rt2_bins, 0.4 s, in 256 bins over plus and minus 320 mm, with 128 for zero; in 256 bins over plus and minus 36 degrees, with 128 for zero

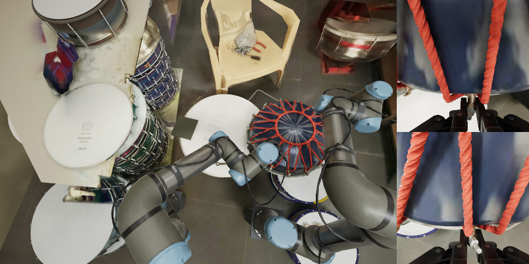R 573 -515 582, -1 12 -99, 86 51 5, 14. L 315 -171 574, 13 -8 -99, -74 -67 -4, 14. Camera 108 15 1541, 30 13 -94, 17 -98 -8

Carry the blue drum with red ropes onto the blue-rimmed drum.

0 124 120 128 128 128 125 254 126 121 128 130 127 125 255
